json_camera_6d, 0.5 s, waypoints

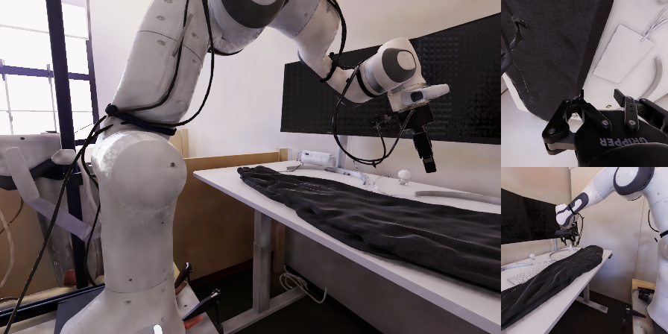R 475 3 641, 27 96 -3, 59 -14 80, 71. Camera 249, 1 -98 -18
{"arm": {"position": [0.475, 0.003, 0.641], "rotation": [-0.763, 0.233, 0.603, 0.587, -0.139, 0.797], "gripper": 0.071}}

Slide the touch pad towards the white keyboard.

{"arm": {"position": [0.475, 0.004, 0.643], "rotation": [-0.763, 0.233, 0.603, 0.589, -0.135, 0.797], "gripper": 0.070}}
